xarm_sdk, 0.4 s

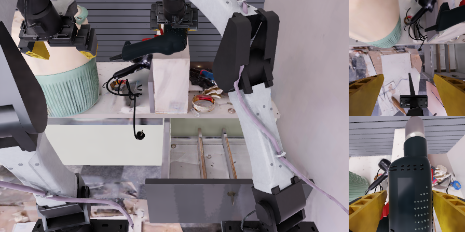R 512 8 292, 73 0 -69, 0 -100 0, 83. L 278 253 307, 47 -2 -88, -1 -100 1, 94. Camera -253 -2 544, 79 1 -62, 1 -100 0
right.set_servo_cartesian([512.4, 7.6, 292.1, -179.7, -46.5, -0.4])
right.set_gripper_position(748)
left.set_servo_cartesian([278.2, 253.0, 306.7, 179.1, -28.0, 0.0])
left.set_gripper_position(850)

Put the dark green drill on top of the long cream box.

right.set_servo_cartesian([522.2, 7.9, 297.9, -178.5, -47.9, -2.2])
right.set_gripper_position(375)
left.set_servo_cartesian([278.3, 252.9, 306.8, 179.1, -28.0, 0.0])
